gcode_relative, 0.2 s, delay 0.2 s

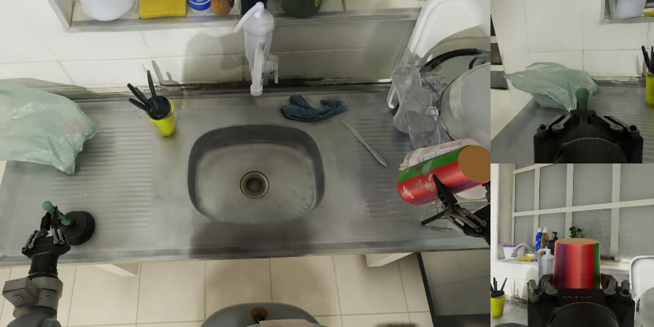R 340 -329 365, 90 42 9, 42 -91 2, 73. L 360 502 143, 95 17 -28, 17 -98 -4, 11. Camera 100 56 955, 41 -1 -91, -4 -100 0

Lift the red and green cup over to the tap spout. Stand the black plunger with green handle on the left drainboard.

T1 G91 G1 X1.4 Y20.6 Z-0.4 A2.5 B-0.9 C1.9 S61.9
T2 G91 G1 X-0.4 Y0.6 Z1.4 A0.1 B-0.2 C0.0 S6.6
